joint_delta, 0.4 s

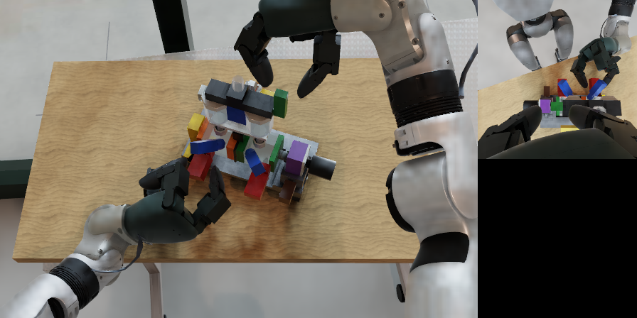R joints -94 -27 33 63 -4 -34 63, 345 -28 320, -44 16 -88, 34 94 0, 30, tips -27 58 124, -24 95 121, -53 37 50. L joints -33 44 -62 24 93 37 76, 325 79 149, 90 -39 -19, -36 -92 19, 41, tips 20 55 120, 22 103 118, 49 35 47. Camera 1 3 803, 46 3 -89, 1 -100 -3

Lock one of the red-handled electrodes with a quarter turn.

R500500500500500500500506t500500500i500500500m500500500 L497496501512489498514489t499504499i500498500m500500500
